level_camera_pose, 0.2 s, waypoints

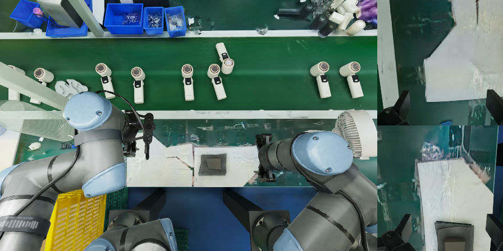R 234 595 20, 1 100 0, -2 0 -100, 87. L -191 598 98, 0 100 0, 0 0 -100, 88. Camera 739, -1 97 23, 100 1 0
R559649255501600500498500400087 L452650274500600500500500400088

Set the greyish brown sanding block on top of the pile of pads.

done
